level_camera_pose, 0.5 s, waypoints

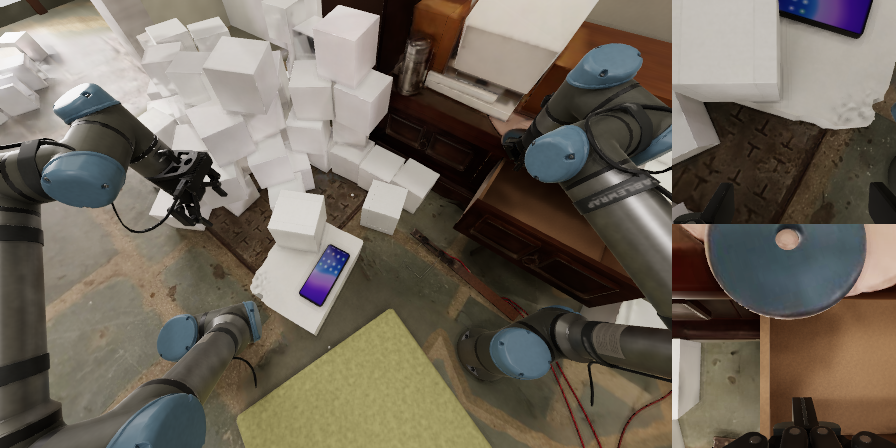R 492 532 459, 23 96 18, 78 -7 -62, 1. L -321 532 329, 26 97 -5, -19 0 -98, 87. Camera 923, -2 88 47, 100 3 0
R623633365523596518578493438001 L420633332526597495481500402087

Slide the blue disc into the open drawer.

R651634402521594527578500438000 L420633332526597495481500402088
